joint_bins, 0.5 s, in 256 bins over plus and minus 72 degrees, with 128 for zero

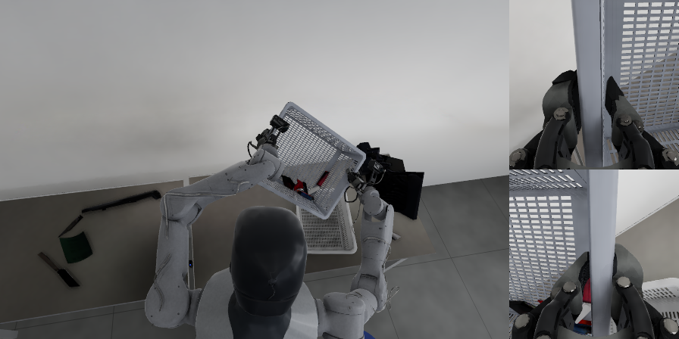R joints -55 -54 91 -79 -17 5 43, 637 -386 285, 90 28 -32, 0 -76 -65, 12. L joints -12 -81 -14 -73 45 34 -71, 646 -4 479, 87 0 -49, -25 -86 -44, 15. Camera -101 22 1428, 53 2 -85, 7 -100 2

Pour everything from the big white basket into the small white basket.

121 116 145 141 124 104 94 0 127 108 133 150 138 115 161 0
